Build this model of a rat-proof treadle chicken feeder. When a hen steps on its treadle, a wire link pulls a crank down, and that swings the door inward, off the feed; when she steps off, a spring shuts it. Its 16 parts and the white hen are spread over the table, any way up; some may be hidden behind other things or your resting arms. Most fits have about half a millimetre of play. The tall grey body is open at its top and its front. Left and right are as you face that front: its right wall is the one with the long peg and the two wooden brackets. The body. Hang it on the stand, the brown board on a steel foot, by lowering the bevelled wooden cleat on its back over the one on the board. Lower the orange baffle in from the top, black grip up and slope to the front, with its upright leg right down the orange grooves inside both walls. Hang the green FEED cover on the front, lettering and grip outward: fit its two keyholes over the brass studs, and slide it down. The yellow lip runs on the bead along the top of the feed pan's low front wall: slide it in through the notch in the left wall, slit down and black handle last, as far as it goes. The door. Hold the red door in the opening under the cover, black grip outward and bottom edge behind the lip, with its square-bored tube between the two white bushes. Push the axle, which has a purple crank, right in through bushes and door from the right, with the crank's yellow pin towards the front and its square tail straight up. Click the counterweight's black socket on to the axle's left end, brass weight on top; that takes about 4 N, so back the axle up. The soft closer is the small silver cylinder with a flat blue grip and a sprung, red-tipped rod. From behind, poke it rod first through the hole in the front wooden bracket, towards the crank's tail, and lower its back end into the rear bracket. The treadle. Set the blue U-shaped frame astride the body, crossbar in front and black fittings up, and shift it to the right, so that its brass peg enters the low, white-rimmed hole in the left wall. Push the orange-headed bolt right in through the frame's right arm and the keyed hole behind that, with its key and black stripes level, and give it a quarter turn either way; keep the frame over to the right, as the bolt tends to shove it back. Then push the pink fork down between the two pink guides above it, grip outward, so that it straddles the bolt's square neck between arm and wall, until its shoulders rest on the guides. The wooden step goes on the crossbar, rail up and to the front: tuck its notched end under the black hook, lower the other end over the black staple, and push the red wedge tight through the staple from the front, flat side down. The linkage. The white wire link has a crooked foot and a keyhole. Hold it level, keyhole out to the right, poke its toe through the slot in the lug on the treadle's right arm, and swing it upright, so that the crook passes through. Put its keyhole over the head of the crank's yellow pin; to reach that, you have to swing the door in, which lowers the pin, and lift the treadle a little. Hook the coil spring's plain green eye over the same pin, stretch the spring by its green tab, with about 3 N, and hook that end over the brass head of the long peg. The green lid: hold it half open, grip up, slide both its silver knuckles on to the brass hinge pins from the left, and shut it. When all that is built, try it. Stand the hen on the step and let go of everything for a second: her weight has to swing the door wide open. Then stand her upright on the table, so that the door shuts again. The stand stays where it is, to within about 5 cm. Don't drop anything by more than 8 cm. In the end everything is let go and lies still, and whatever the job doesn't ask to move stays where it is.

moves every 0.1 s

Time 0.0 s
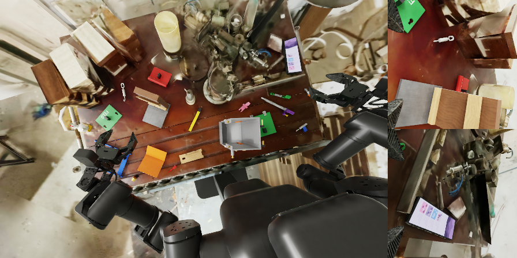C589 R634650310452559565582502558095e629640201 L417650256510559580599500488095e466634149

R504487501 L496487499
R508473502 L492474498
R515458493503494492500e540483498 L496462486499506508500
R518451482505489486500e550475487 L502461474498512514500
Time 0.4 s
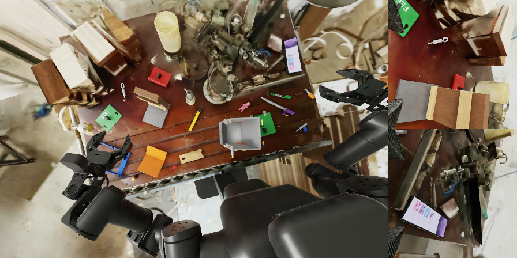C589 R637638308451559564578497563095e637636201 L417639252511560579598505482095e462631147

R523457468505485480500 L507466460496516519500
R520461460506482477500 L511470451495517521500
R516465458506483477500 L511470451495517522500
R513466459506483478500e525473466 L509469454495518522500
